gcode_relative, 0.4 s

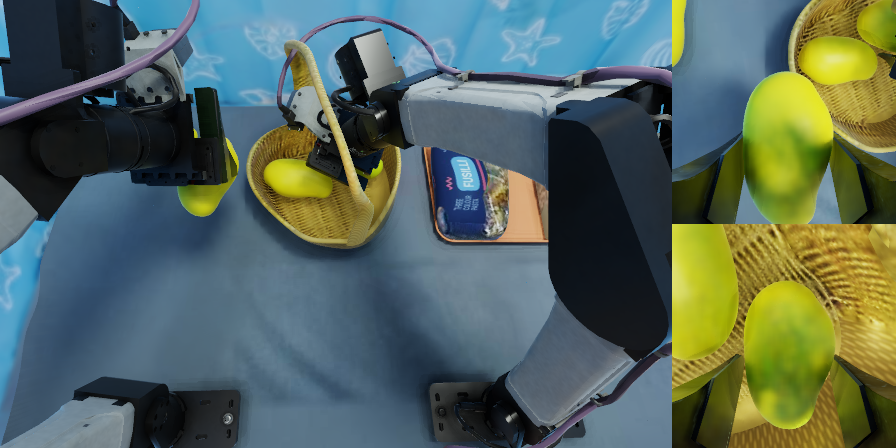R 390 -36 33, 33 38 -86, 92 -35 20, 69. L 304 159 162, 59 -22 -78, -13 -98 17, 63. Camera 50 1 558, 39 -2 -92, -3 -100 1

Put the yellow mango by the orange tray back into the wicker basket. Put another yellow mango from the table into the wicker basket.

T1 G91 G1 X0.5 Y0.0 Z0.3 A0.1 B-0.1 C0.0 S70.3
T2 G91 G1 X0.2 Y0.2 Z-1.4 A0.0 B0.2 C0.0 S22.7
